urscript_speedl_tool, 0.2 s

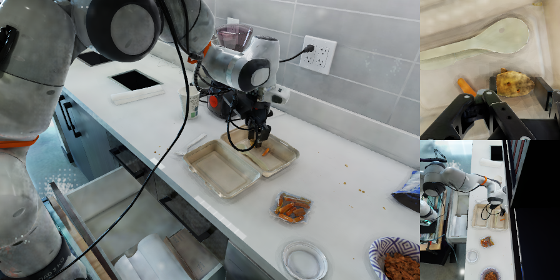R 155 552 766, 1 100 -1, -34 1 94, 49. Camera 576, 0 58 81, 100 0 0

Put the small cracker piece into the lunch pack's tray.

speedl(in_tool([-0.001, -0.001, -0.001, 0.00, 0.00, 0.00]), a=5)
rq_move(114)
